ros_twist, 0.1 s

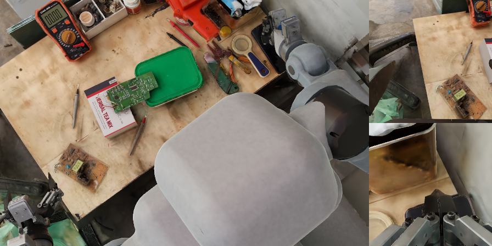R 319 -451 30, 66 -21 -72, -31 -95 0, 0. L 301 334 259, 79 -21 -58, -24 -97 2, 101. Camera 52 57 1368, 12 -9 -99, -61 -79 0

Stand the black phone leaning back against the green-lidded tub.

right_twist: {linear: {x: 0.014, y: -0.007, z: -0.023}, angular: {x: 0.00, y: 0.00, z: 0.00}}
right_gripper: {position: 0.000}
left_twist: {linear: {x: 0.000, y: 0.000, z: 0.000}, angular: {x: 0.00, y: 0.00, z: 0.00}}
left_gripper: {position: 0.101}
